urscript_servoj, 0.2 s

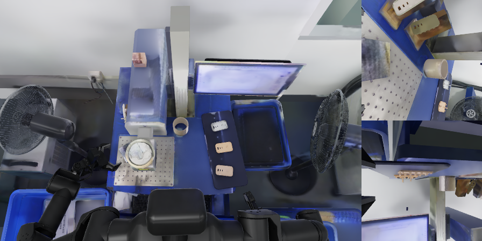R joints -13 -64 107 -87 17 22 -90, 161 -340 30, 92 39 -2, 2 0 100, 39. L joints 28 57 1 -98 31 -6 -41, 350 311 98, 50 -71 -50, -82 -57 0, 106. Camera 61 -22 1340, 35 1 -94, 1 -100 -1
servoj([-0.2192, -1.1247, 1.8645, -1.5126, 0.2975, 0.3828, -1.5678]) # right
rq_move(161) # right
servoj([0.4903, 0.9957, 0.0195, -1.7117, 0.5436, -0.1000, -0.7217]) # left
rq_move(0) # left

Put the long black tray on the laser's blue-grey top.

servoj([-0.0094, -1.0055, 1.5910, -1.2408, 0.3848, 0.2432, -1.5698]) # right
rq_move(169) # right
